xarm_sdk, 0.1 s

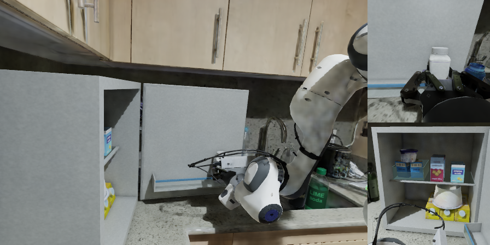R 563 -252 164, 80 -60 -1, -60 -80 2, 57. Camera 164 495 489, 63 -76 -17, -76 -65 6
arm.set_servo_cartesian([563.0, -251.8, 163.5, 125.6, -88.6, 17.5])
arm.set_gripper_position(555)

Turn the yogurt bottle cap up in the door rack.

arm.set_servo_cartesian([563.6, -255.6, 156.1, 92.5, -89.8, 49.1])
arm.set_gripper_position(177)
